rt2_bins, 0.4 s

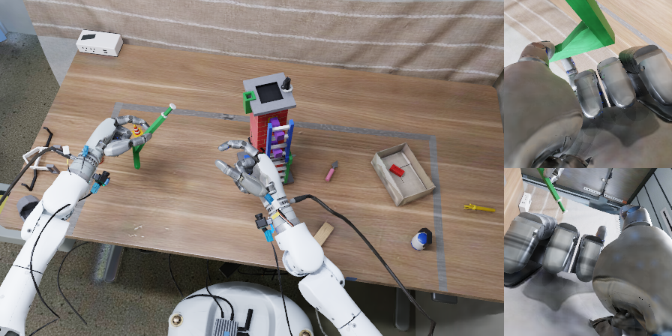R 474 58 331, 5 96 26, -97 -2 24, 29, tips -49 -143 234, -47 -181 234, -20 -143 134, 1 -143 131, 21 -149 124. L 592 271 216, 33 -85 -41, 88 43 -20, 12, tips -61 154 216, -61 175 217, -32 149 122, -11 151 120, 9 156 112. Camera 32 -62 1116, 47 6 -88, 12 -99 0

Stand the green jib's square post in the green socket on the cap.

0 134 166 136 124 120 129 178 128 128 128 128 128 128 128 128 128 128 128 128 128 128 128 111 129 157 108 117 111 255 128 128 128 128 128 128 128 128 128 128 128 128 128 128 128
